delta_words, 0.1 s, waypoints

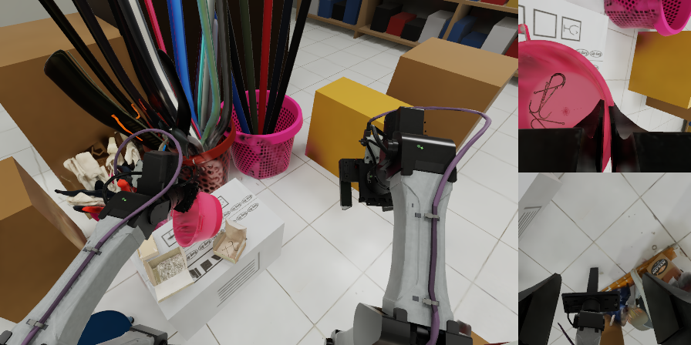R 239 483 359, 4 88 48, 100 -1 -6, 87. L -173 535 445, -3 62 79, 45 -70 56, 4. Camera 796, 0 72 69, 100 0 0

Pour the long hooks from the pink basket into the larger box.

L right 5 up 5 near 5 tipaway 2 cw 1 tipright 3 close 4
